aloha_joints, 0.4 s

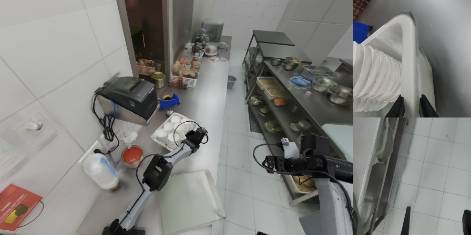R joints -13 76 98 -84 -7 -12, 272 -354 315, 47 1 -88, 0 -100 -1, 98. L joints -36 147 122 -11 -32 29, 587 -13 97, 87 2 -50, -37 -65 -67, 15. Camera -41 70 892, 70 4 -71, 7 -100 2
[-0.633, 2.558, 2.132, -0.197, -0.557, 0.510, 0.15, -0.233, 1.334, 1.716, -1.472, -0.118, -0.206, 1.00]

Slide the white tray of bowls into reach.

[-0.692, 2.561, 2.135, -0.191, -0.455, 0.493, 0.00, -0.233, 1.334, 1.716, -1.472, -0.118, -0.206, 1.00]
